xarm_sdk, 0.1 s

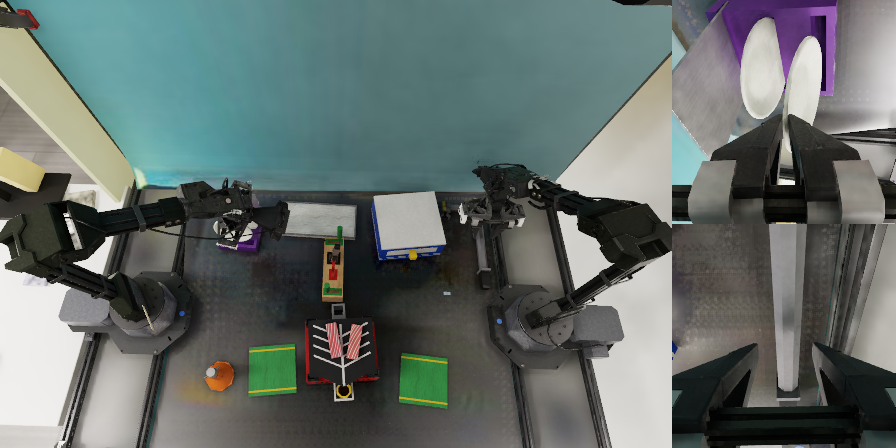R 234 -375 54, -24 0 -97, -3 -100 1, 39. L 208 268 132, 24 23 -94, -97 16 -21, 2. Camera -232 8 1034, 44 1 -90, 4 -100 1
right.set_servo_cartesian([234.3, -375.3, 54.5, 179.6, 14.1, -1.6])
right.set_gripper_position(540)
left.set_servo_cartesian([208.0, 267.9, 132.4, -167.6, 15.1, -96.0])
left.set_gripper_position(32)

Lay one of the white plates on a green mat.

right.set_servo_cartesian([234.4, -375.1, 54.7, 179.6, 14.1, -1.6])
right.set_gripper_position(555)
left.set_servo_cartesian([208.7, 266.7, 133.5, -167.6, 15.1, -96.2])
left.set_gripper_position(0)
